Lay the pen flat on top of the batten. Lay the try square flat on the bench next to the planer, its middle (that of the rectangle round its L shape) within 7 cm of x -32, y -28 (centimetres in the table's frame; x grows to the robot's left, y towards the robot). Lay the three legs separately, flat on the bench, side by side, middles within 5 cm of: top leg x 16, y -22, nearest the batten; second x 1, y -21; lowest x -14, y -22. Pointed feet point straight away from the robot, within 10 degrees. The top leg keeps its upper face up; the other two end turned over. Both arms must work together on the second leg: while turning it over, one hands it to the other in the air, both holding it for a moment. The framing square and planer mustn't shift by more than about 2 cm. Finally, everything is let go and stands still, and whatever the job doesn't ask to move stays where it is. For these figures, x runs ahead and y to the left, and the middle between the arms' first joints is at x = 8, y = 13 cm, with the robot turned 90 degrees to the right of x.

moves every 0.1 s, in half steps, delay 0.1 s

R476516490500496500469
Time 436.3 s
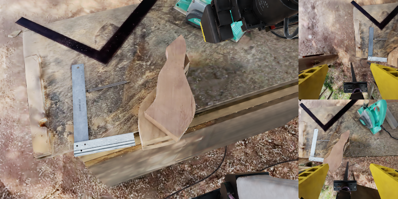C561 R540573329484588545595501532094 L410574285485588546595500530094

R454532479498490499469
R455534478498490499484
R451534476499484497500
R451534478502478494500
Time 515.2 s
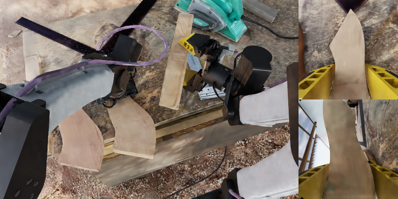C561 R519612347422509562496598481085 L477645336486591540593499536062

hold
hold
hold
L501502498500500500533
L501502498500500500533
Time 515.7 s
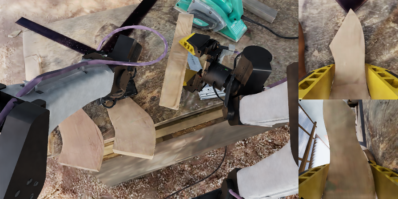C561 R519612347422509562496598481085 L477645336486591539593499536063

L501502498500500500529
L500498504
L498476510
L496454511
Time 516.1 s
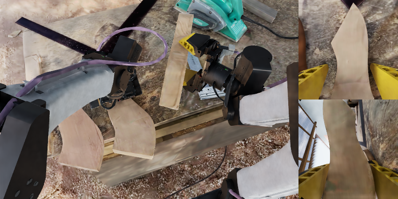C561 R519612347422509562496598481085 L476645334485592537593501536093

L495416513
L498378521507500499500
L503368529512502481500
L506376528513506467500
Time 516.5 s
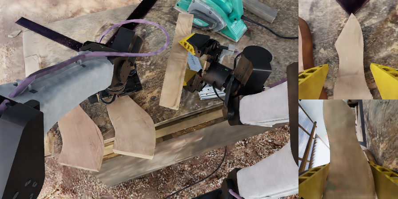C561 R519612346422509562496598481085 L477638335486592536593501535093

L509410525512508455500
L517436528511512451500
L533450537513516447500
L545450544518518445500
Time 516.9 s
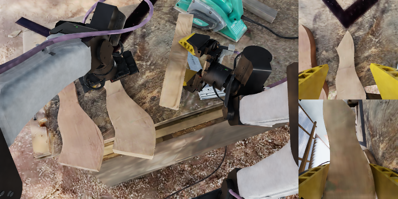C561 R519612346422509562496598481085 L476627338501592539592484536093

L548448547521518444500
L549446550523518443500
L549450550523516443500
L547454549521516442500
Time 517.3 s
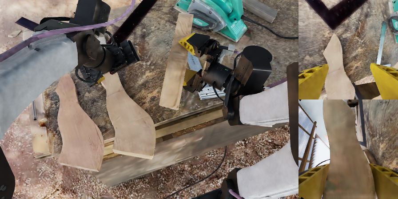C561 R519612346422509562496598481085 L482624343528586542586458530093

L548458547521516442500
L545464548520516441500
L546472547518516440500
L544480546517516442500
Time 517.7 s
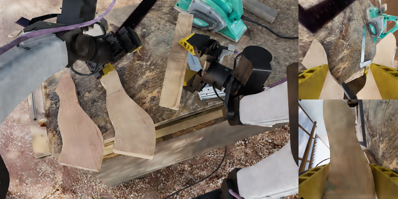C561 R519612346422509562496598481085 L487618349552572546572434522093

L542480545517516442500
L542476545518516440500
L542470545520516441500
L540466544520516439500
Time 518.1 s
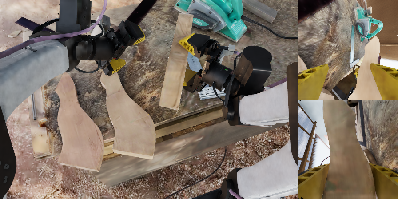C561 R519612346422509562496598481085 L493617354571554546553417517093

L540464540520516439500
L540462535522516440500
L543462528521516442500
L540460523522516444500
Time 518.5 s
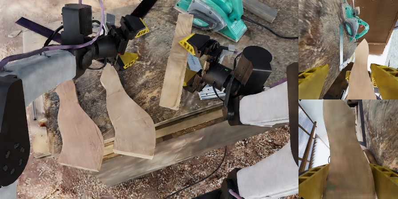C561 R519612346422509562496598481085 L499616360584531545529405512093

L532462513522514457500
L531462504522512468500
L529462497520510478500
L530466495520508482500
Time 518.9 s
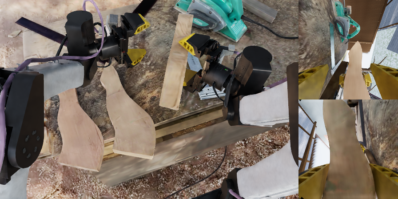C561 R519612346422509562496598481085 L501615363589514544511401509093

L531478493517508485500
L528490494513508488500
L523494496513506490500
L522494498513506490500
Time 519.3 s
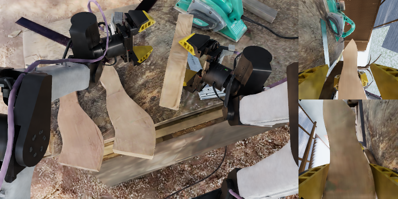C561 R519612346422509562496598481085 L506612363591505542503400506093

L518488499514504493500
L513488499513504494500
L508484501515502495500
L506486502515502495500
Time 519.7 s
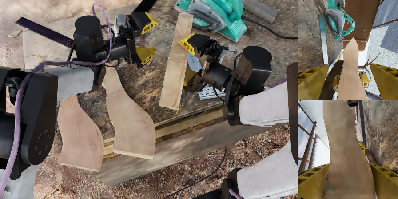C561 R519612346422509562496598481085 L508612362591503541501400506093

L504488501514502497500
L504490501514502497500
L504492501512502498500
L504490501509502499500
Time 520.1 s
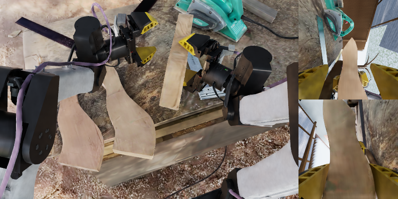C561 R519612346422509562496598481085 L508612362591501541500400504093

L504488500507502499500
L503490499
L503496499
hold
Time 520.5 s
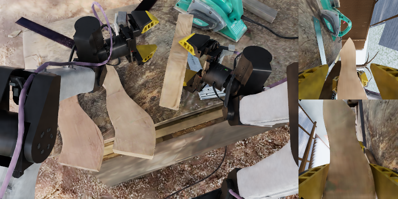C561 R519612346422509562496598481085 L508610363591499541499400500093

hold
L500504500
L500504500
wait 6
L514504497499502502500
L531506493501504503500
L552504489
L561502488
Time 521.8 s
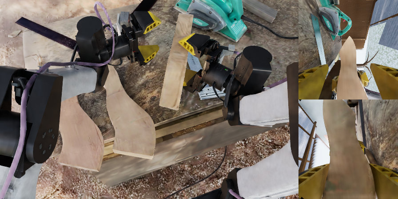C561 R519612346422509562496598481085 L511611362592499539499400500093

L548500493
L536498502
L525498508502492501500
L520500510502492501500
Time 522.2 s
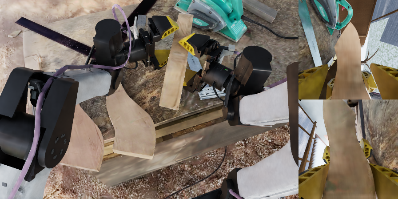C561 R519612346422509562496598481085 L521611358594499534499400500093

L516500509502492501500
L514500508502494501500
L516500504
L516498504
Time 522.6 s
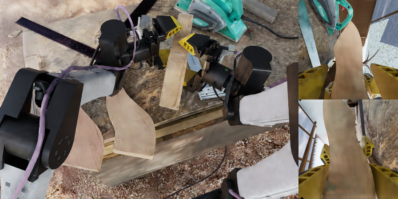C561 R519612346422509562496598481085 L524611358593499536500400500093

L513498505502494501500
L513498505503494499500
L508500507503494499500
L503498508
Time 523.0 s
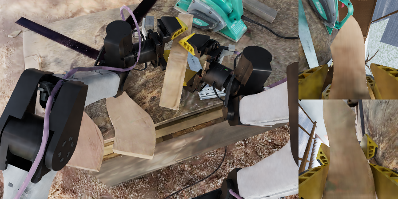C561 R519612346422509562496598481085 L527611358593500536500400500093

L499496508
L496492509503494499500
L496490509
L497490507
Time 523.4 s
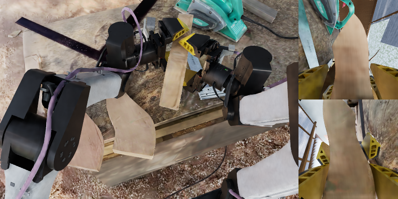C561 R519612346422509562496598481085 L527612358593500536500400500093

L498492506
L499492504
L499492502
L497492501
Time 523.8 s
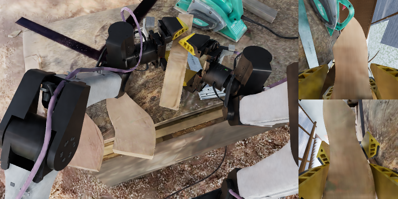C561 R519612346422509562496598481085 L527612359592500538500400500093

L500494500
L498494499
L498494499
L498496499
L500496500
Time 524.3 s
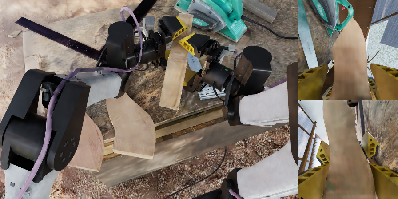C561 R519612346422509562496598481085 L527612359592499539499400500093

hold
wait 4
L500498500502502501460
L500498500500502500460
L501500498500500500460
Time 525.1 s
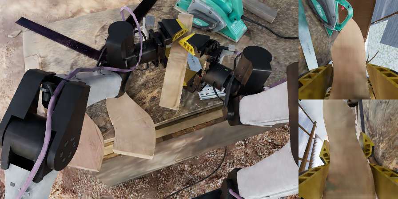C561 R519612346422509562496598481085 L527611359592499539499400499071

L501504498499500502460
L501504498499500502460
L498504499499500502460
L498504499
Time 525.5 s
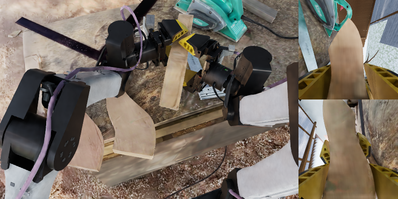C561 R519612346422509562496598481085 L527611359592499538499400498067

L498504499
L501504498
L501504498
L500504500
L498504499
L498504499
L501504498
L501504498
L501504498
L498504499
L498504499
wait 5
R499500502501500498514 L501500498
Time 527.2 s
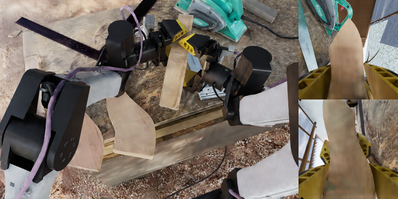C561 R519612346422509562496598480085 L527611359592499538499400499067

R502502501500500500510 L501498498
R502502501501500498509
L499492502
R520502497 L499490502
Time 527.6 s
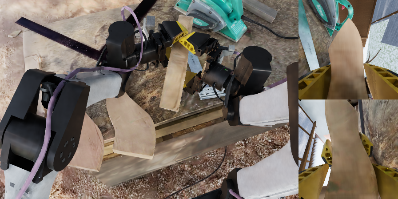C561 R519612346422509562496598481094 L527612359592500538501400498067

R542502493 L500492500
R570502487 L500492500
R590502487500506496500 L491490505
R582500490502508494500 L480492511
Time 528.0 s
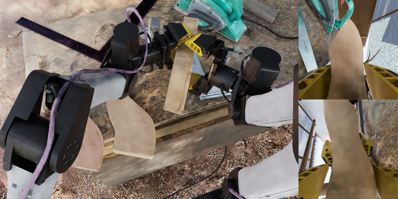C561 R524612344420508559496598481095 L531612356593500536501400498067

R565502494507512483500 L474492517
R545508495509512471500 L476490516
R530532490501512466500 L497472507506500491490
R527552492493516465500 L520464493508504490490
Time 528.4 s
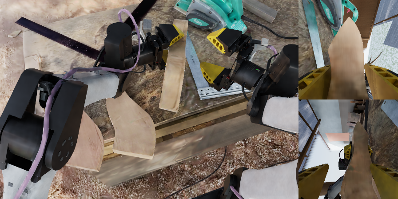C561 R535604344425506566507600498095 L524615360591504541504400502067

R532562496487520462500 L529464488508506490490
R535564499485522462500 L526468489507506492490
R536560502485522457500 L517474496507504494490
R536560502484520455500 L504478501506502496490
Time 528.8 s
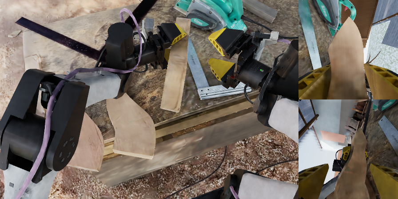C561 R539602344431513571527596509095 L527613358592501539501400500067

R533560503480518453500 L495486507
R530562499478516452500 L493498506
R529562497476514452500 L493504506
R530564495475512451500 L493506506
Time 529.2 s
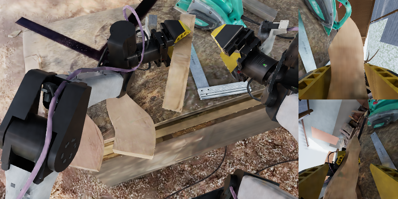C561 R543600346441522578551585514095 L529610358593498537499400497067

R528564494473510450500 L493506506
R525562491471506449500 L494508504
R524562488469504449500 L497508503
R525560486469502449500 L499508502
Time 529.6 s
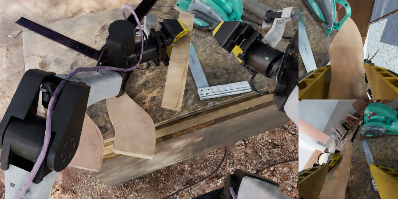C561 R547599349452533581571569514095 L528610358593498538499400497067

R524562484467500448500 L500508500
R525564482465498449500 L501506498
R525564480463496448500 L501504498
R525568480460494449500
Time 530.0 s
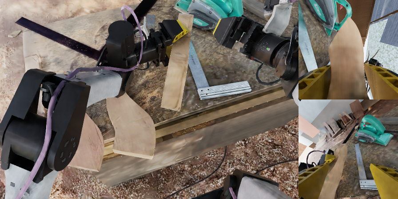C561 R551596351462543582587547515095 L528610359593498538499400498067

R526572478456492450500 L493514495494488509490
R525574476454492449500 L484524491491478518490
R526574474453490451500 L478528489487470527490
R525572471453488451500 L479510487487466532490
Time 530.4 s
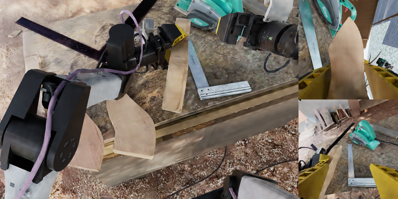C561 R554593353472554580596524517095 L526617358590505542504400503067

R533568472450486452500 L480478490495466535490
R538564470450486454500 L486458488501468535490
R529568466453490468500 L487462484502472538490
R516574459455496482500 L485478483498474542490
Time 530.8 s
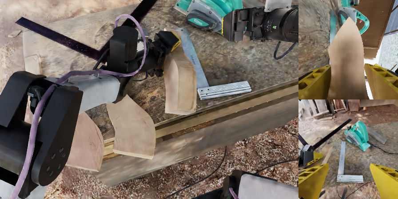C561 R559591355482563576597501523095 L523621358579525555521403513067

R507580455458500492500 L480498481495476545490
R506578459460502497500 L475506481491476548490
R504572463461502499500 L475500481493480549490
R503570465463502500500 L478484485496482548490
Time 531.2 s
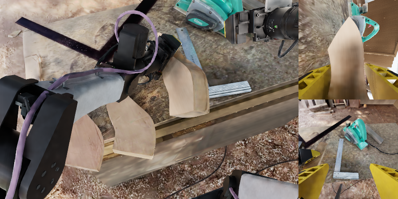C561 R560593354484567573597496525095 L520627357564546562541412523067

R501562466467504502500 L481466488500488548490
R498544469475502503500 L484452491505490547490
R496526473481502503500 L483452489505492547490
R496520479488500504500 L482458486502494548490
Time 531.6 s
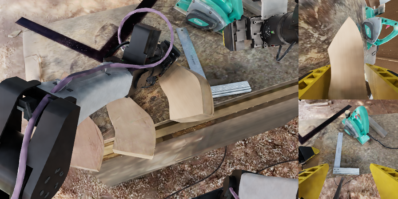C561 R561598353486574566597497524095 L517632355548562562557424532067

R495514485490500503500 L479468483499496549490
R496508494 L479478483499498551490
R499504497 L477492482495500554490
L476510479492502557490
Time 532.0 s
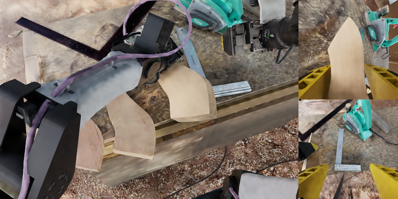C561 R561601350485577562597500524095 L514629355531572563572439534067

L477530478489502560490
R499496504 L476546475486504561490
R499496504 L474554472483504564490
R499496504 L474548472483506564490
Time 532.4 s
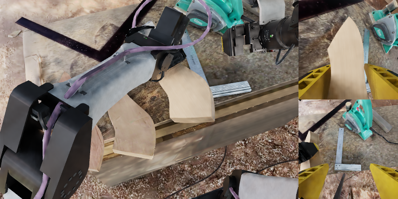C561 R561601350485578561597500524095 L513629355511578561585461535067

R499496504 L473544476485506565490
R499496504 L473540476485508565490
R499496504 L473542476487508553490
R499496504 L474542474488506540490
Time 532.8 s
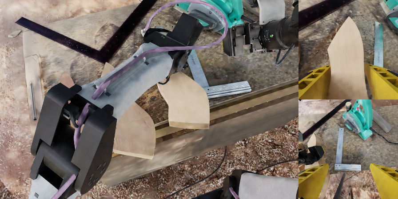C561 R561601350485578561597500524095 L512636355493582557592483535067

R499496502 L472538474490506530490
L477530478492504525490
L480526479494504521490
L482532480492504520490
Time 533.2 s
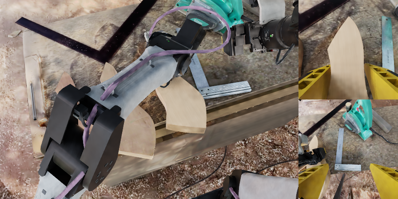C561 R561601350485578561597500524095 L511639354488582556593490535067

L483538478492504520490
L485544479490506520490
L485542479493506519490
L485536479493506519490
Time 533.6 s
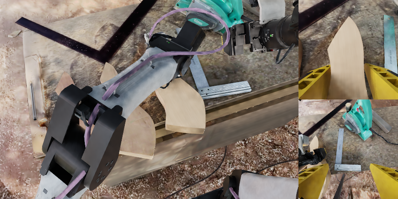C561 R561601350485577562597500524095 L511640354487582556593491535067

L485530479493504519490
L487522480493504517490
L487520480493504517490
L487518480493504517490
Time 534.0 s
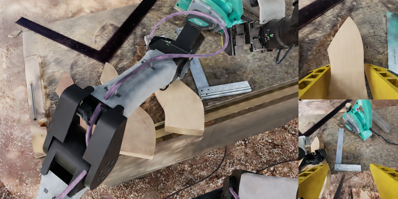C561 R561601350485577562597500524095 L510642354487582556593492535067

L487518480492504514490
L490516483493504512490
L490512487494502509490
L492506493496502505490
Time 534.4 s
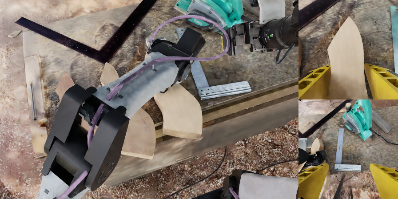C561 R561601350485577562597500524095 L510644352484582555594497533067

L493504495
L493504495
L493504495
L495504496
L495504496
L497502497
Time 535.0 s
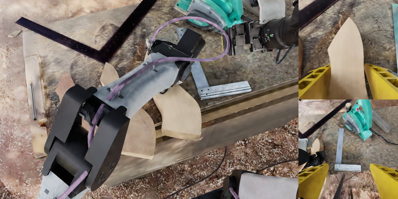C561 R561601350485577562597500524095 L509644352483582554595499532067

hold
hold
L499500497500498500529
L500500496497498501529
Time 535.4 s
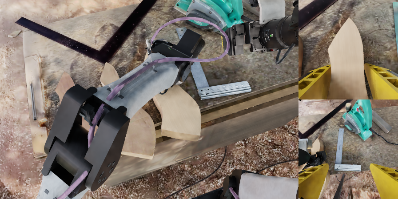C561 R561601350485577562597500524095 L509644351483582554595499532067

L499500497497498501525
hold
L499474508
L498450514505498498500
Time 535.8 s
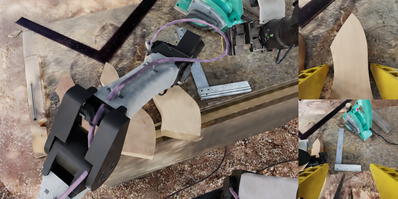C561 R561601350485577562597500524095 L508645350481583552595502532093

L498416516505498498500
L495392513
L464380505504502500500
L428392490501504503500
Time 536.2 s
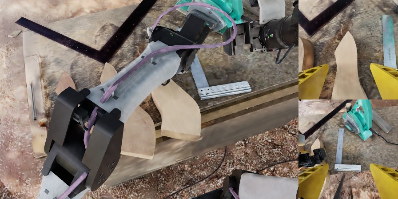C561 R561601350485577562597500524095 L510632353483582555595498532093

L402422476498506506500
L401434477501508503500
L416444479505512498500
L457464494509512495500
